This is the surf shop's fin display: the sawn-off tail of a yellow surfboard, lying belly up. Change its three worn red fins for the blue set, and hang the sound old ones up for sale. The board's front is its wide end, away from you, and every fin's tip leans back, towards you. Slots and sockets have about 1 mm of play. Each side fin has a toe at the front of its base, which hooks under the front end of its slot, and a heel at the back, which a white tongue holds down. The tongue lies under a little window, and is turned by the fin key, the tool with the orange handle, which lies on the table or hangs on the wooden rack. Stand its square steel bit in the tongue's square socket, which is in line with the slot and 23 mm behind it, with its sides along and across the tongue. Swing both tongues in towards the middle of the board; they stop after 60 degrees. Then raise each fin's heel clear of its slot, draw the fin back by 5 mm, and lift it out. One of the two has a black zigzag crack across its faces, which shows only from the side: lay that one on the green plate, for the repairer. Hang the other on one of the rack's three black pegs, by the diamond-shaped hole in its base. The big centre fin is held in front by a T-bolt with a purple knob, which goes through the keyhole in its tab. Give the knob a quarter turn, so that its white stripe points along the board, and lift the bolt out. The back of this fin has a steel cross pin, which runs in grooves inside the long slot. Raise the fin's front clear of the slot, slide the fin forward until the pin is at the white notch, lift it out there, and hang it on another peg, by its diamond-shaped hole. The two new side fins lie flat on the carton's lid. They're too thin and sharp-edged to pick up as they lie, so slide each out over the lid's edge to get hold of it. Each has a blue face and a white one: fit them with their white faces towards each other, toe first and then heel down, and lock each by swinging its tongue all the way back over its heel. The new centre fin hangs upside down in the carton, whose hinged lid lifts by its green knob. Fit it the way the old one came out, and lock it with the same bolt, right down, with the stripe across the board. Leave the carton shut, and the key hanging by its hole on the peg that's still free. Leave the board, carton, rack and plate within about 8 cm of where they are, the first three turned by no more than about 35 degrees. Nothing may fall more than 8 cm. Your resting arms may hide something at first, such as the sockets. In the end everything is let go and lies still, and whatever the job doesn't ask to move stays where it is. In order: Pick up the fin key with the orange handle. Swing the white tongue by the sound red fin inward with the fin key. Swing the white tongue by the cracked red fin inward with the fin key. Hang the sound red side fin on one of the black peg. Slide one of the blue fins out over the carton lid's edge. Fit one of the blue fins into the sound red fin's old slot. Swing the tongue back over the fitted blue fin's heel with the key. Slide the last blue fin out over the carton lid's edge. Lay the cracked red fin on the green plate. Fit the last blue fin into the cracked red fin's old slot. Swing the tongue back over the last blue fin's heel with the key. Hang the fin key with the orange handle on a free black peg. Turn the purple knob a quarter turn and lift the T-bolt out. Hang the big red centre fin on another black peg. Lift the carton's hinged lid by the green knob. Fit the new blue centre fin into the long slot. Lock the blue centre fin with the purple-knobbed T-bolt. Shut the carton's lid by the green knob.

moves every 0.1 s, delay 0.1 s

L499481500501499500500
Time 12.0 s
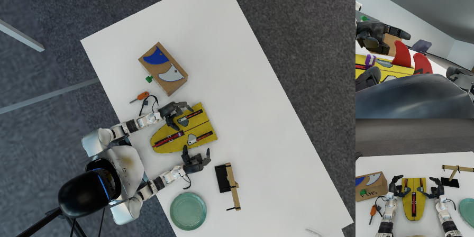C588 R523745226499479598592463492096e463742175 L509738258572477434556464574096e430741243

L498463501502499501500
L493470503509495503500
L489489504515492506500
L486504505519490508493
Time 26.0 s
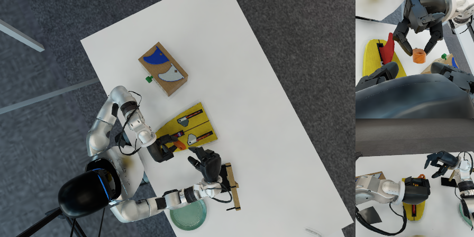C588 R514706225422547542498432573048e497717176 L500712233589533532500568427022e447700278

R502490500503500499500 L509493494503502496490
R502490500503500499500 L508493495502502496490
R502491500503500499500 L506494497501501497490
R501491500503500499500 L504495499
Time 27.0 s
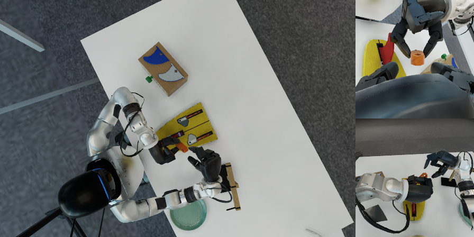C588 R514705225422547542498431573048e497717176 L502711232590531530500570429022e450699277

R502493499 L503495499
R502492499 L503496499
R502491499503500499500 L503495499
R502491499503501499500 L503496499
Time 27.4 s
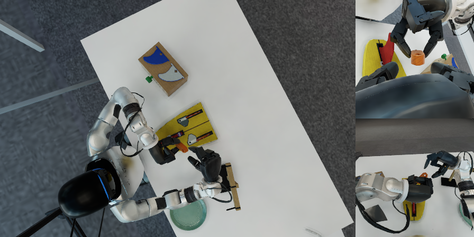C588 R514705225422547542498432573048e497717176 L502711231590530530500570429022e450699277

R502491500503501499500 L503496499
R502490500504501499500 L503497499
R502491499 L502497499
R502492499 L502497500
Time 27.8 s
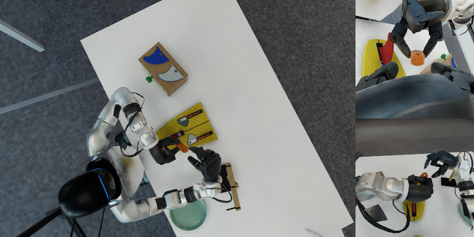C588 R514705225422547542498431573048e497717176 L502711231590530530500570429022e450699277

R502492499 L502497499
R502492499 L502497499
R502492499 L502497500
R502492499 L502497500
R502492499 L502497500
R501493500 L502497500
R501496500 L502497500
R501497500 L502497500
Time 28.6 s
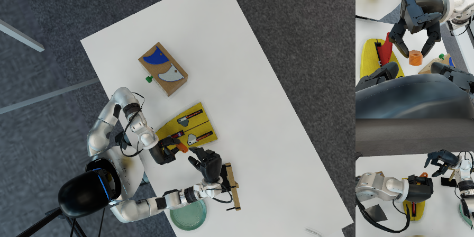C588 R514704225423546544498430571048e498717176 L502711231591530530500570429022e450699277

R500497500 L502497499
R500497500 L502497499
R500497500 L502497499
R500498500 L502498500
R501498500 L502498500
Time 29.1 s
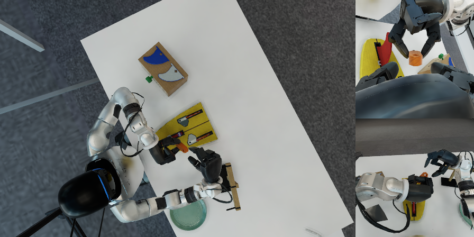C588 R514704225423546544498430571048e498717176 L502711231591530530501570429022e450699277

R501498500 L501498500
hold
hold
hold
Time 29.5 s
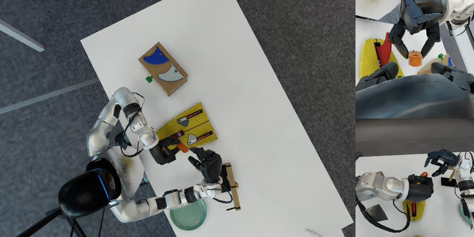C588 R514703225423546544498429571048e498717176 L502711231591529530501571429022e450699277

hold
hold
hold
R495502503499500500500
R490505506
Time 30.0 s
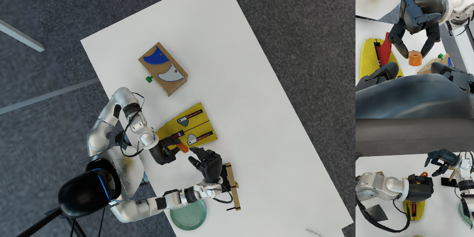C588 R514703225423546544498429571048e498717176 L502710231591529530501571429022e450699277

R490506505
R490510506497499500500
R491510506497500500500
R490511506
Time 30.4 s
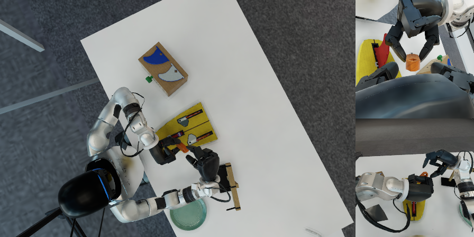C588 R512703226423546544497429570048e497718175 L502710231591529530501571429022e450699277

R493509504
R493508504
R493508505498500500500
R492510505
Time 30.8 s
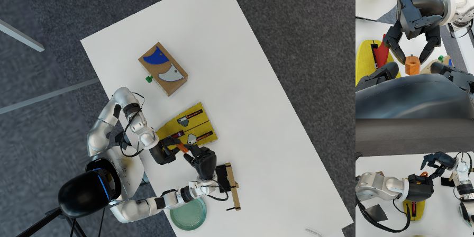C588 R509705228424547544497430571048e496720175 L502710231591529530501571429022e450699277

R492510505
R494509504
R496507503
R498506501
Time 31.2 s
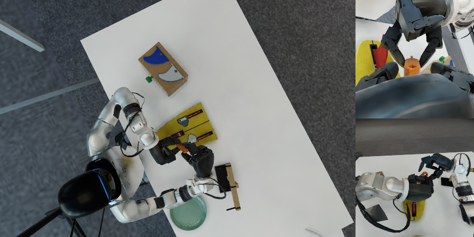C588 R507706229424548543496430571048e495722175 L502710231591529530501571429022e450699277

R498506501
R499506500
R499506500
R499506500
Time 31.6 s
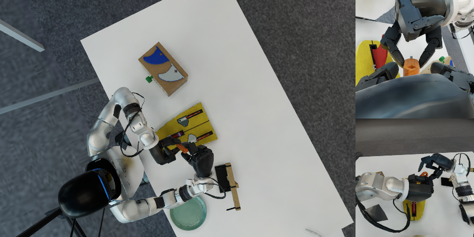C588 R507706229424548543496430571047e495722175 L502710231591529530501570429022e450699277

R499506500
R499506500
R499507500
R499506500
R499506500
R499506500
R499506500
R499508501
R499507501
R499505501
R499504500
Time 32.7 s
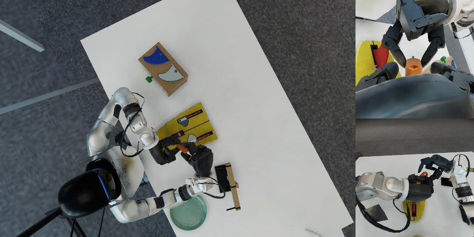C588 R507707230424548543497430572047e494722175 L502710231591529530501570429022e450699277

R499503500
R500502500
R500502501
R500502501
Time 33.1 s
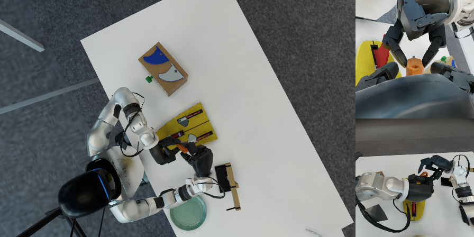C588 R506708230424548543497431572047e494723175 L502710231591529530501570429022e450699277

hold
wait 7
R500499499499500500460
R500498499499500500460
R500498499499500500466
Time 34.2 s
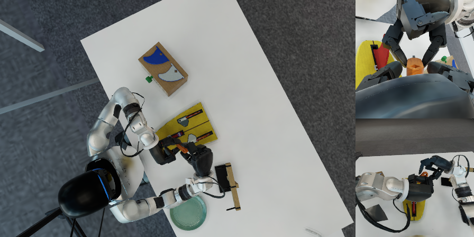C588 R506708230423548543497431572030e494723175 L502710231591529530501570429022e450699277

R500498499500500499482
R500498499500500499482
R500498499500500499482
hold
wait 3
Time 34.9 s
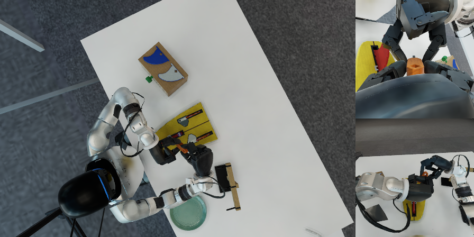C588 R507708230423548543497431573022e494723175 L502710231591529530501570429022e450699277

hold
hold
L500501500501500500524
L500501501501500500524
L500501501501500500518
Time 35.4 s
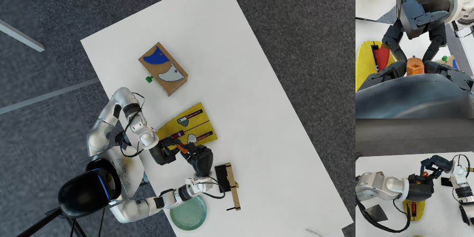C588 R507708230424549543497432573022e494723174 L502710231591529530501570429025e450699277

L500501500500500500513
L500501500500500500509
L500501500500500500507
L500501500500500501506
